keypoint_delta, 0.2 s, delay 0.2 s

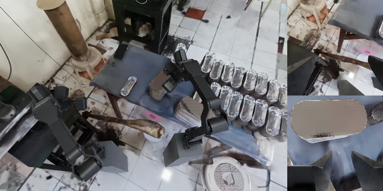R 157 728 501, -12 92 38, 70 -19 68, 30. L -374 672 346, -1 78 62, 100 0 1, 84. Camera 915, -2 87 48, 100 2 0

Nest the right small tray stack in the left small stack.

R438506528503509458454503493 L500500500505500500496500500
